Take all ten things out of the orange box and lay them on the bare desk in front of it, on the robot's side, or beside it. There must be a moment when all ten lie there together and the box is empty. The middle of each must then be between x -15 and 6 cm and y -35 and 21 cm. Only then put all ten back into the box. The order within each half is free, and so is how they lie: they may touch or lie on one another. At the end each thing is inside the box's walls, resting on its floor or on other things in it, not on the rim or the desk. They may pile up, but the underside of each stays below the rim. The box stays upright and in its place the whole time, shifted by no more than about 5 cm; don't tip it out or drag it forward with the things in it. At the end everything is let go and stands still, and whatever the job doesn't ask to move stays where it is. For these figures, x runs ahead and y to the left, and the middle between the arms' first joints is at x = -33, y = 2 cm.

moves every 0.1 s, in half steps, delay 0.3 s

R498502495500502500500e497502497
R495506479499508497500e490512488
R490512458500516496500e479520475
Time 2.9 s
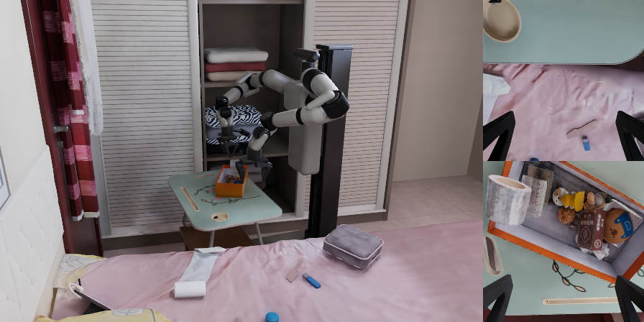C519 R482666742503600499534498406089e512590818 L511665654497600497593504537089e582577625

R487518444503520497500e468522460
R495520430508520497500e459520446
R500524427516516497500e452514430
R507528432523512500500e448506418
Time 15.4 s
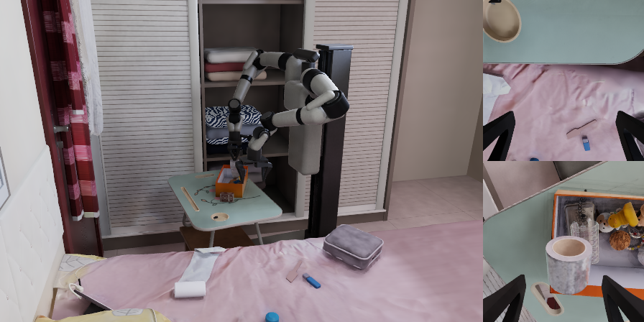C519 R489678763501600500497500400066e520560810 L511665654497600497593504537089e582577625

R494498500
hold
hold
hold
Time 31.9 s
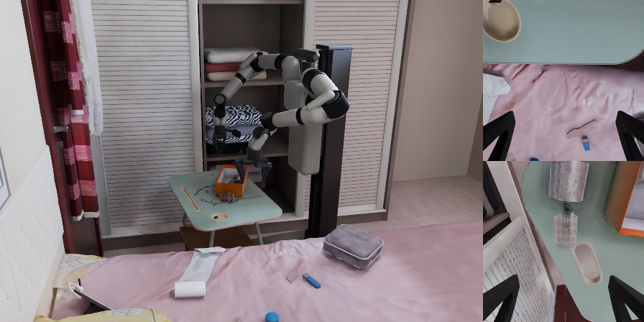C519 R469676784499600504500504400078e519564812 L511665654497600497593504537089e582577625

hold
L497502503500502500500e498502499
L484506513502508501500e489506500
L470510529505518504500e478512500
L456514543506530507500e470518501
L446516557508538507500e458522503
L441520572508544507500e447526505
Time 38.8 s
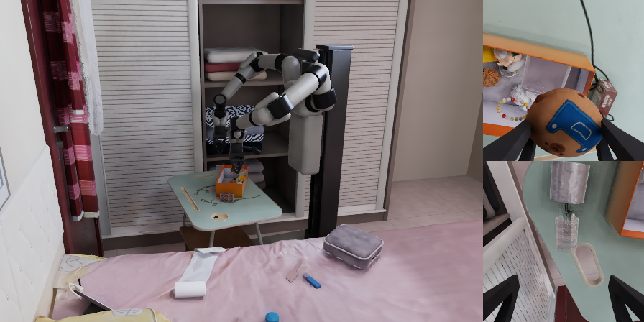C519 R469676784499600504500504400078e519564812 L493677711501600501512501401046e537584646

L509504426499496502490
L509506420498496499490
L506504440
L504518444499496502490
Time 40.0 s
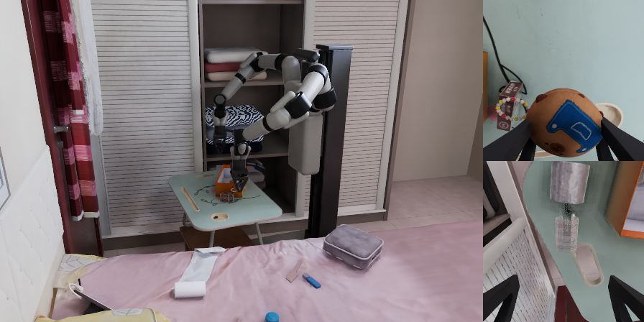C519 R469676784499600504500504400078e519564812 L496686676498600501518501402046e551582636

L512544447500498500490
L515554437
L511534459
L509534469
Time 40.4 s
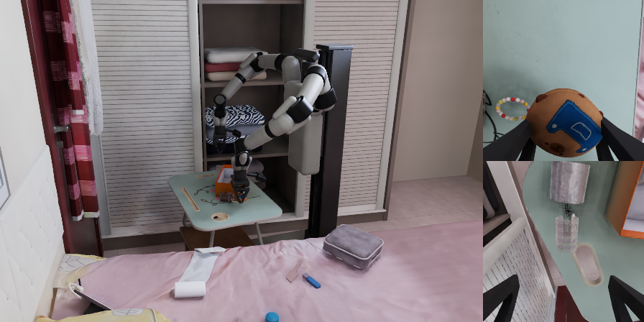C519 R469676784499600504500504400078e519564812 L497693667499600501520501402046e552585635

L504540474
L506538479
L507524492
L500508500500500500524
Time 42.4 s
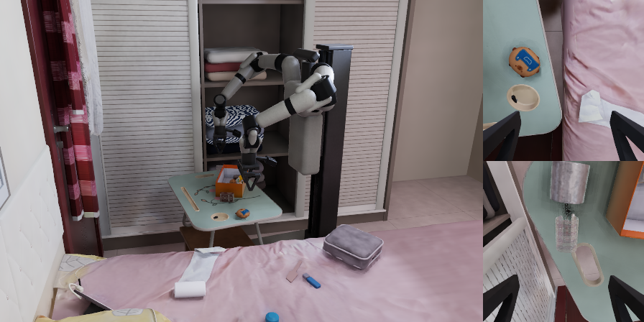C519 R469676784499600504500504400078e519564812 L506664640500600500523500403078e571564632

R497504480e493504495
R493516429494504500500e473516486
R491530360487508499500e449532470
R506536297482508495500e432546453
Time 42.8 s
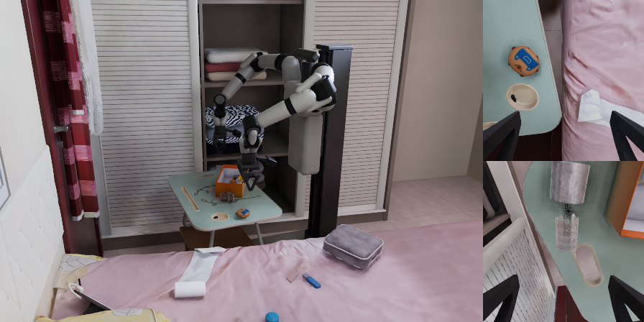C519 R470676785499600505499505400078e518564812 L506664640499600500523500403078e571564632

R538538275482512487500e427558445
R569532284484514479500e433564440
R586522312488514474500e445562441
R583512354493512474500e459552450
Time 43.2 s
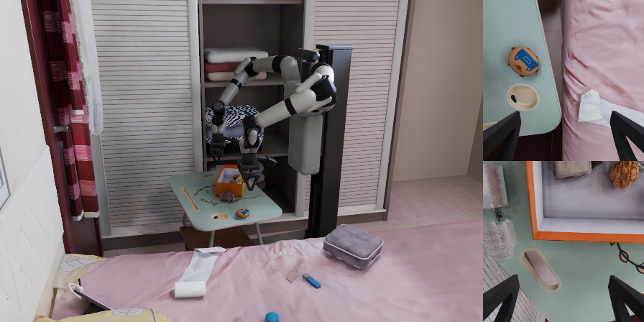C519 R469681757501600497490497401078e510570806 L506664640500600500522500403078e571564632

R557504411498506482500e474534467
R526500461498502493500e490516486
R505500491
R497498497
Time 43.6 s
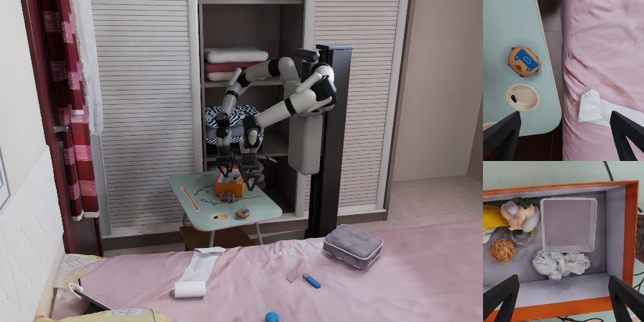C519 R484685723517598489480493402078e499581796 L506664640500600500522500403078e571564632

R498498495
R498498495
R498498495
R500498496
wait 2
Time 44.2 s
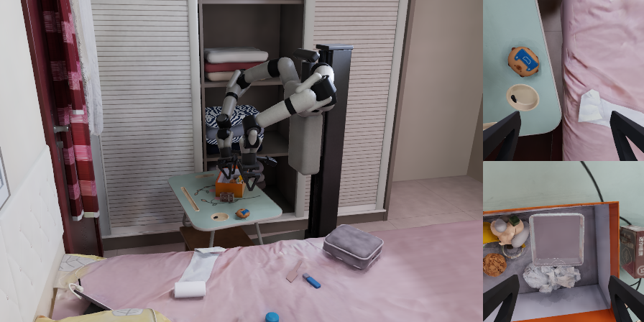C519 R486686721519598489479493402078e498583795 L506664639500600500522500403078e571564632

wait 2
R503512503
R504522506
R505530508
R499532508
R500534506
R499528504
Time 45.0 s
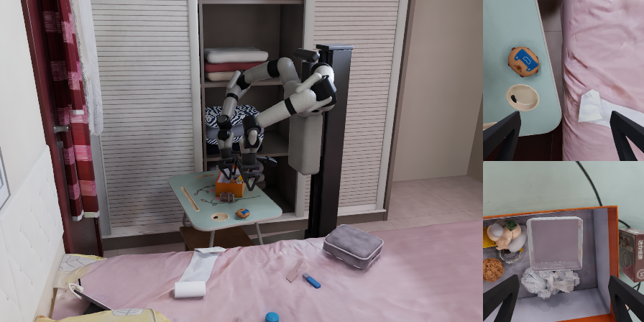C519 R486687721519597488478492403078e498584795 L506664640500600500522500403078e571564632

R501528503
R499530502
R501524503
R499524502
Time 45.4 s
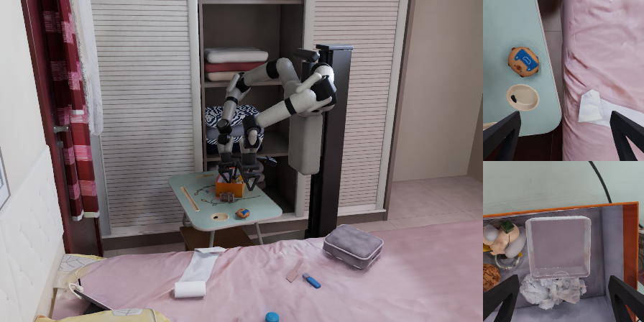C519 R486693721519597488478492403078e498587794 L506664640500600500522500403078e571564632

R497528501
R499524502
R502524501
R498528499
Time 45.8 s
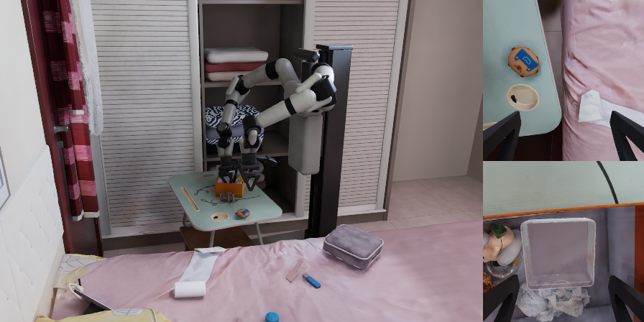C519 R486697721519597488478492403078e497590793 L506664640500600500522500403078e571564632

R499524504
R499514502
R496510499
R498508499499498502460
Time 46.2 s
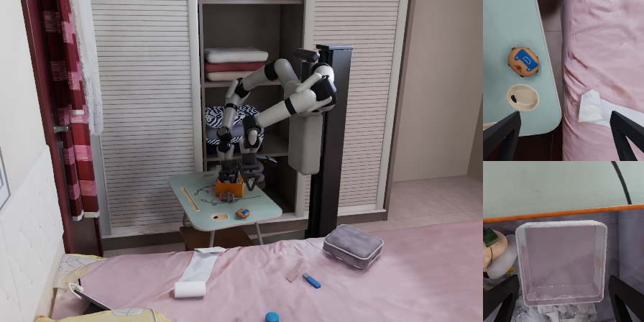C519 R487703722519597488477493403078e497594791 L506664640500600500522500403078e571564632

R500504500500498500460
R499502502502498501460
R499502502502498501460
R497502501500498500460
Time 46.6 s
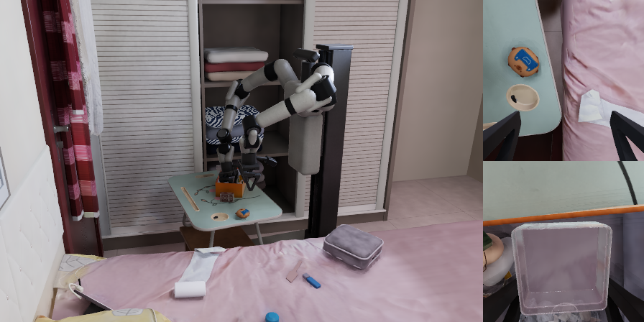C519 R487704722519597488478493403065e496595791 L506664640500600500522500403078e571564632

R497484501
R499466504
R499432502
R494408504
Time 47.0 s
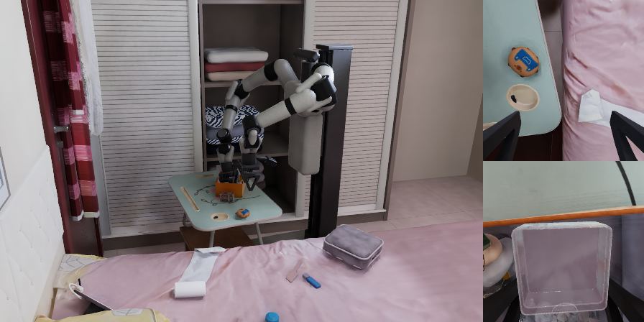C519 R487704721519597488478492403065e497593791 L506664640500600500522500403078e571564632

R492392503
R496384500
R508400467501498503490
R520418435501494503490
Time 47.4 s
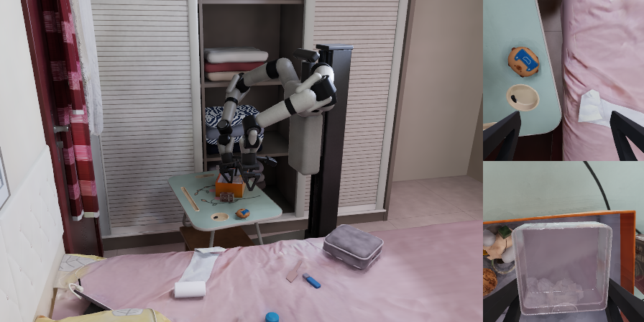C519 R487687720520597488479492403065e498585794 L506664640500600500522500403078e571564632

R533426412499490502490
R542430407500488500490
R537432407500490500490
R537432407500490500490
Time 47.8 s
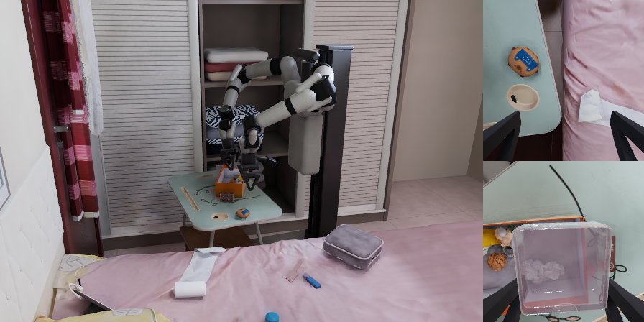C519 R491670710519598489482493402065e498576792 L506664640500600500522500403078e571564632

R525460445499494502490
R512486481
R502502507
R498502506
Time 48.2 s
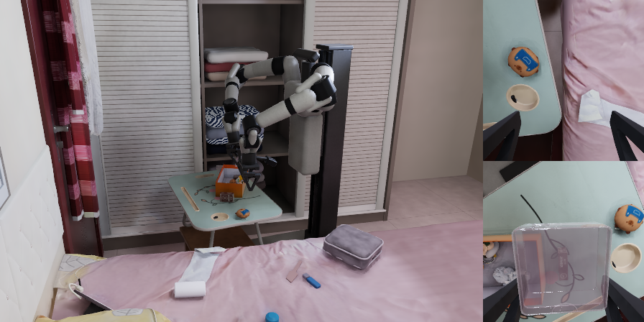C519 R497658695520597490487492401065e495575785 L506664640500600500522500403078e571564632

R496502505
R497502503
hold
hold
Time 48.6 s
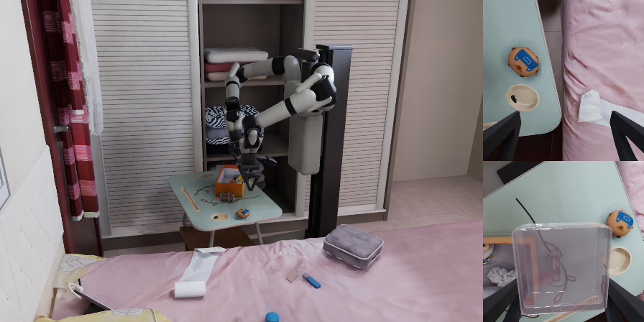C519 R498657693519598490488492401065e494576782 L506664640500600500522500403078e571564632

hold
R497520497e495516492
R490570481e483556472
R493634463501502498490e475606448
R522676446e481642431
R550680442500496496490e498650426
R565648441498494495490e512630434
R554590454497496497490e515586454
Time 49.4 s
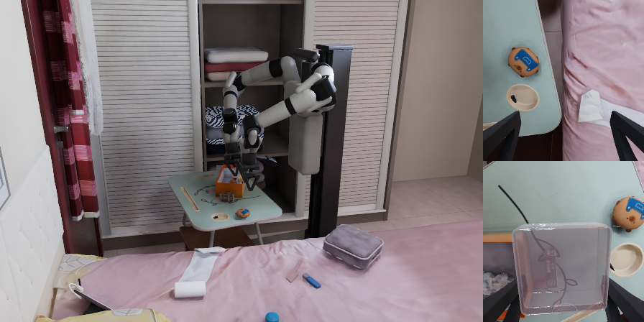C519 R494680689517598491485493401065e492590776 L506664640500600500522500403078e571564632

R530534473e508536479
R506502485
R497498492
R496498494
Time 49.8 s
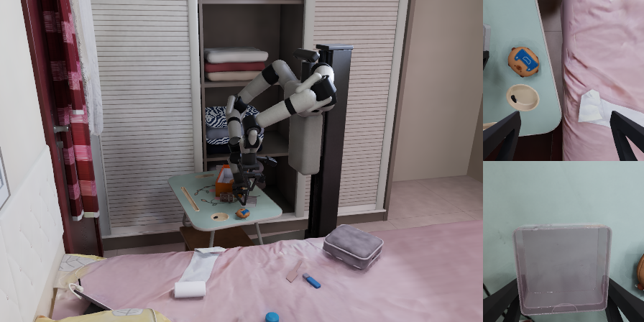C519 R504702683520598492487495401065e493609767 L506664640500600500522500403078e571564632

R496498494
R496498494
R498498495
R498496493
R500498496
hold
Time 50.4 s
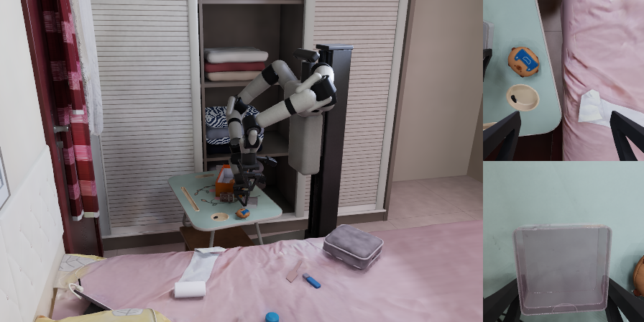C519 R504702682520598491487494401065e493610766 L506664640500600500522500403078e571564632

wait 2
R500508500
R500516500
R502516501
R508514501
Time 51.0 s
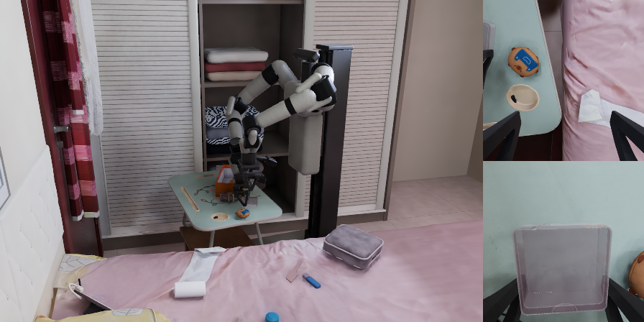C519 R503702681519598491487493401065e494610766 L506664640500600500522500403078e571564632

R509508499499498497517
R509502499499498497517
R508484501499498497515
R508468501
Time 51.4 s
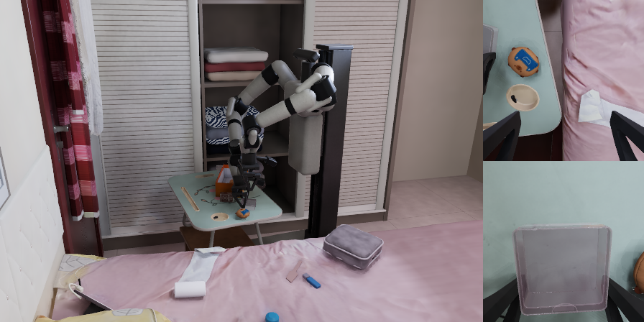C519 R502704681519598491486493401066e494610765 L506664640500600500522500403078e571564632

R504438506
R492420516
R470420546506502513500
R456430575509504523500
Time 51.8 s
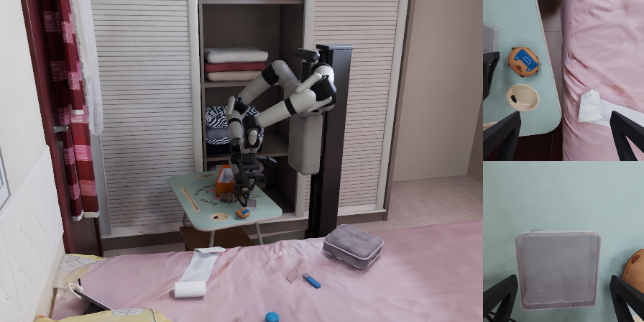C519 R504700680520597489488491401080e493608767 L506664640500600500522500403078e571564632

R451438595512504526506
R447440595510504525506
R446436593509504527506
R447438593509506527500
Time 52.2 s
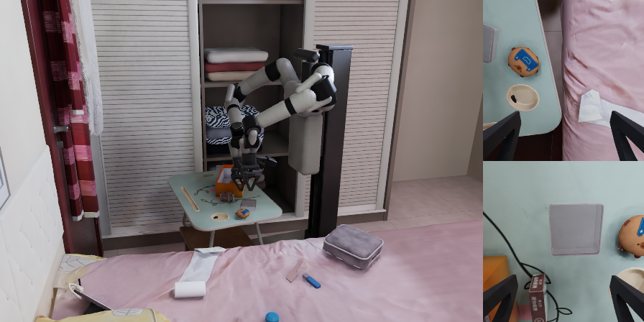C519 R499684689510599491487492401082e492595775 L506664640500600500522500403078e571564632

R469462559505504515500
R487486523
R502502505
R505502504
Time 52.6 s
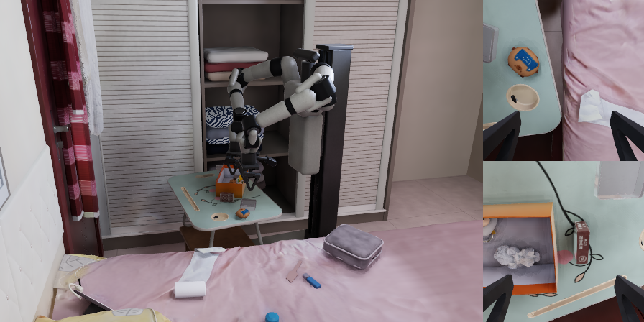C519 R489672705492600496486495401088e496580787 L506664640500600500522500403078e571564632

R506502502
R506502502
R506502502
R504502501
R503502503
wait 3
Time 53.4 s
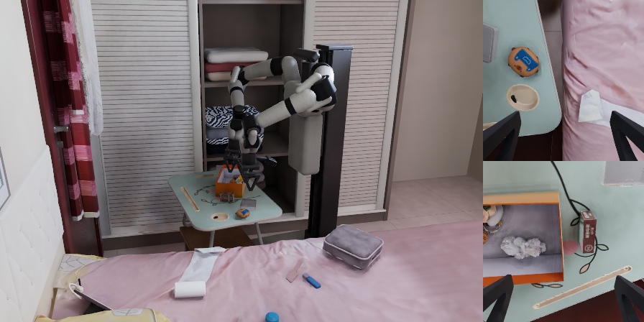C519 R488671707491600496485495401088e497578790 L506664640500600500522500403078e571564632

R475534531501500503500e505510515
R433598603502500507500e517528545
R429620642503504508500e523532558
R466572601506506502500e518516537
R498512516
R496488477493498502500
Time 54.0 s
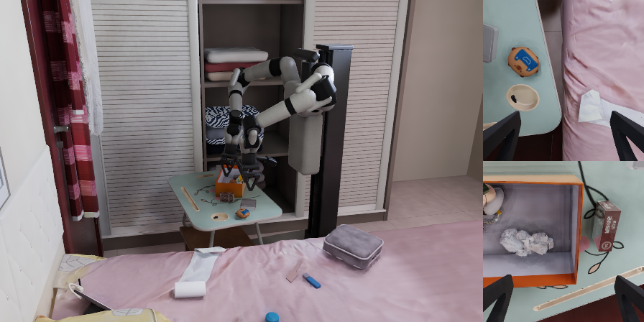C519 R478686724487599499485497401088e498581793 L506664640500600500522500403078e571564632

R494492487
R496494494
R496494494
R496494494
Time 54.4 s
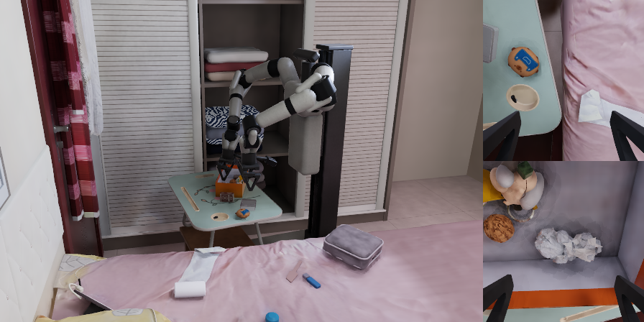C519 R479689727488599499485497401088e500583797 L506664640500600500522500403078e571564632

R497496497
R497498497
hold
hold
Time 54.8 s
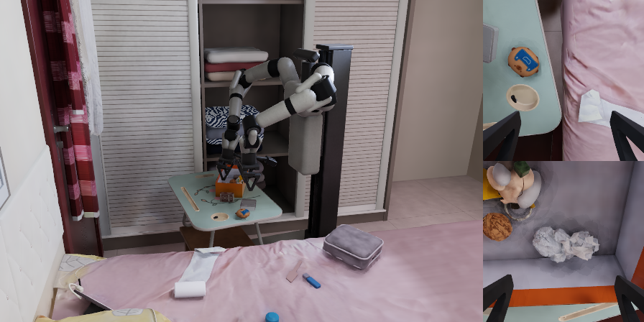C519 R478688726487599498486496401088e500583797 L506664640500600500522500403078e571564632

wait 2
R501512498500502500500
R501524496500506500500
R501532496500508500500
R504524501
R504524501
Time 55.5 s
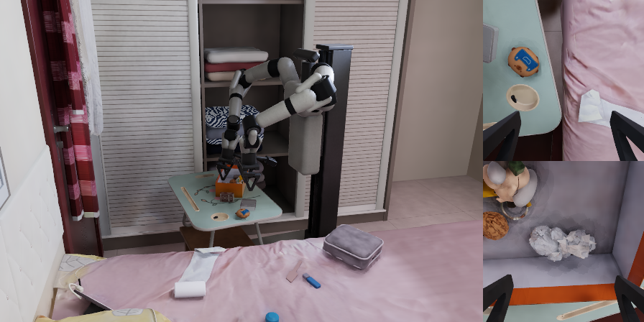C519 R478689725487599497484495401088e499583796 L506664640500600500522500403078e571564632

R499530502
R502532505
R503530503
R502532501
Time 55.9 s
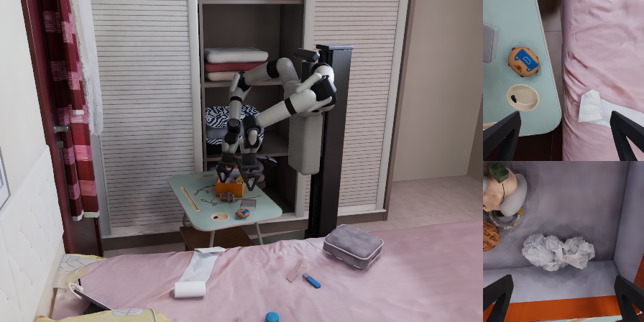C519 R478694725487599498482495402088e498587795 L506664640500600500522500403078e571564632

R503526503
R503526503
R501530503
R502528505
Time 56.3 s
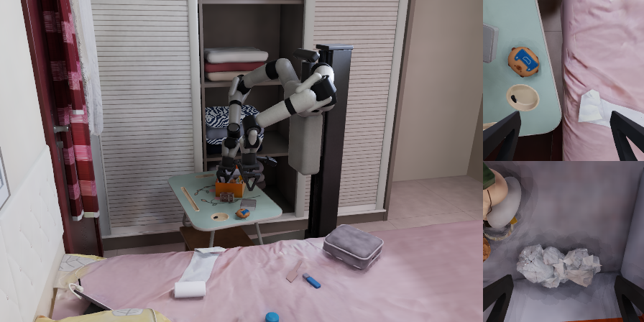C519 R478699725487599498482496402088e498590793 L506664640500600500522500403078e571564632

R503520503
R499514502
R501512503503500499495
R501508503502500501495
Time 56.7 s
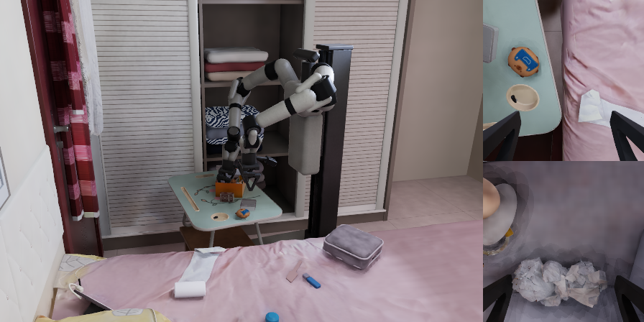C519 R478702725487599498482496402088e497593792 L506664640500600500522500403078e571564632

R501504503500500500492
R503504503501500498492
R503506503501500498492
R503506503503500499492
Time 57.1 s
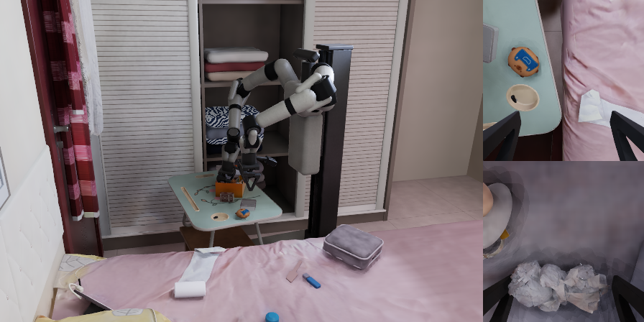C519 R478703725487599498482496402082e497594792 L506664640500600500522500403078e571564632

R504506506503500499492
R502504505501502498492
R500502504500502500492
R503504503502500501492
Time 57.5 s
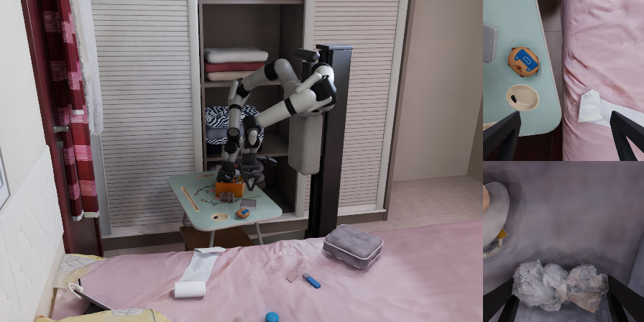C519 R478703724487599497482495402070e497594792 L506664640500600500522500403078e571564632

R504502501501500498492
R501502503500500500495
R501502503500500500495
R502486501500500500506
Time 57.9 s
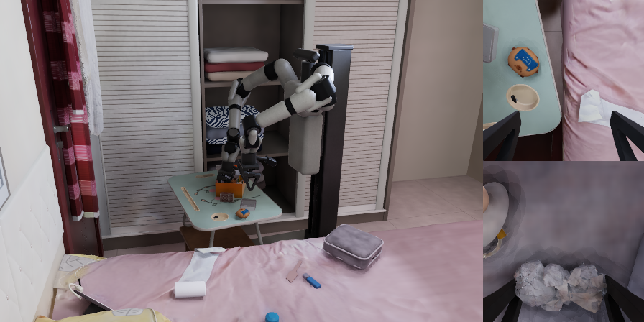C519 R478703724487599498482495402067e497594792 L506664640500600500522500403078e571564632

R502470501
R512440502
R517418500501498503500
R546418502501496503500
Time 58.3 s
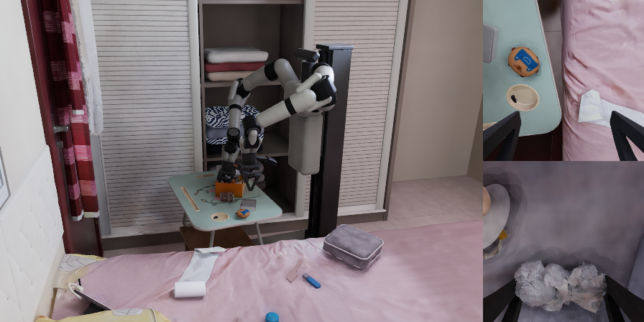C519 R479702725488599498483496402067e498592793 L506664640500600500522500403078e571564632

R571426505499494502500
R588432505500492500500
R580430504500492504500
R534454500500496506500
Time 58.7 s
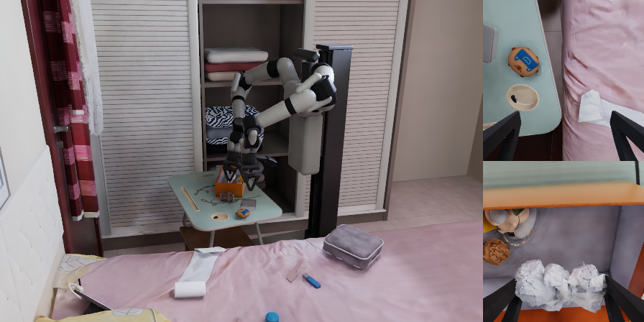C519 R491688725489599497486496401067e500583797 L506664640500600500522500403078e571564632

R502482501
R483494504
R489494500
R489494500
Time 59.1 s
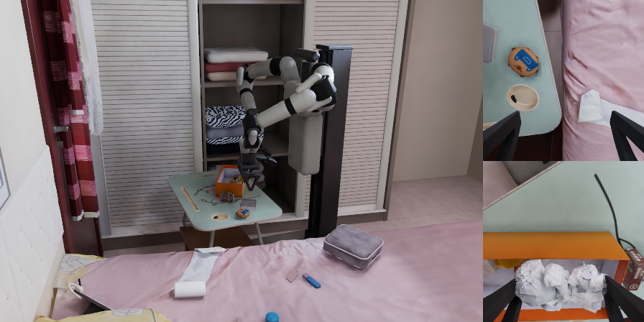C519 R503680725489599497490496401067e503577800 L506664640500600500522500403078e571564632

R490494498
R492496499
R496498500
hold
